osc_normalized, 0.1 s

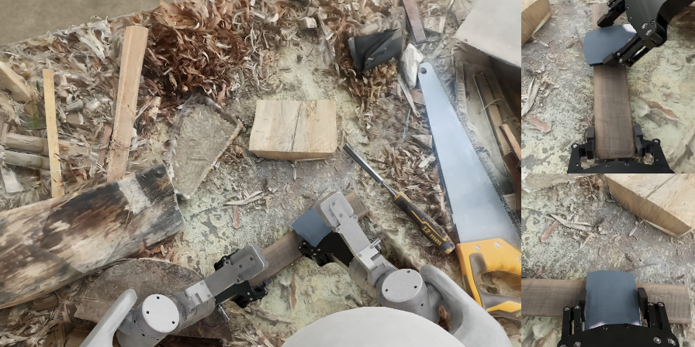R 306 -76 40, 62 32 -71, 46 -89 1, 60. L 261 49 22, 27 -66 -70, -93 -37 0, 47. Camera 118 67 1164, 26 -5 -96, -20 -98 0

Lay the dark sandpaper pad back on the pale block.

[0.011, -0.032, 0.001, 0.008, -0.002, 0.003, 0.46, 0.000, 0.000, 0.000, 0.000, 0.000, 0.000, 0.90]
